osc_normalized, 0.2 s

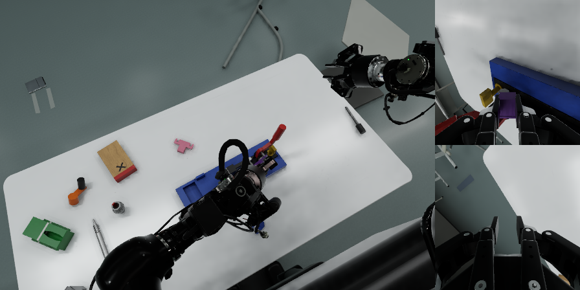R 484 -365 206, 70 5 -71, -63 51 -59, 29. L 355 -90 74, 32 -59 -74, -2 78 -63, 22. Camera 136 167 847, 40 -20 -89, -45 -89 0

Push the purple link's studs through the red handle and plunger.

[0.000, 0.000, 0.000, 0.000, 0.000, 0.000, 0.32, 0.014, 0.003, 0.002, 0.000, 0.000, 0.000, 1.00]
